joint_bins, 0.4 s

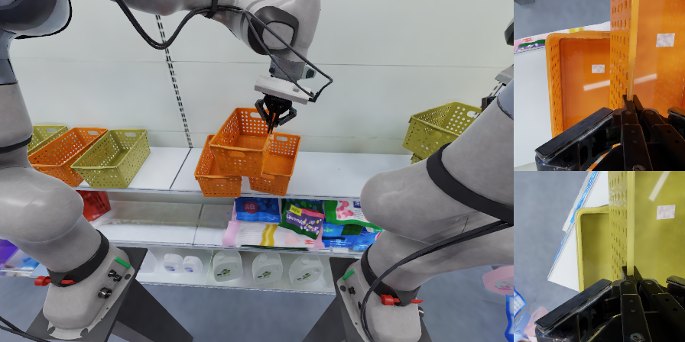R joints -18 -7 -30 -125 5 119 9, 366 -738 279, 11 9 -99, 85 51 14, 4. L joints -18 18 -41 -99 18 104 -53, 368 -89 261, 0 18 -98, 18 97 17, 3. Camera -227 -74 622, 74 4 -68, 5 -100 0

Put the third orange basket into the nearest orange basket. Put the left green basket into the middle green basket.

128 130 128 130 128 128 128 0 117 141 129 145 135 121 121 0
